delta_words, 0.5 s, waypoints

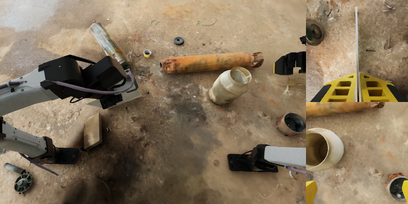R 474 437 341, 1 89 45, 100 0 -4, 94. L -137 510 292, 21 89 41, 38 32 -87, 1. Camera 744, -1 89 45, 100 1 0

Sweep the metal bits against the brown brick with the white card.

R right 0 L right 25 down 15 near 55 tipnear 1 close 1
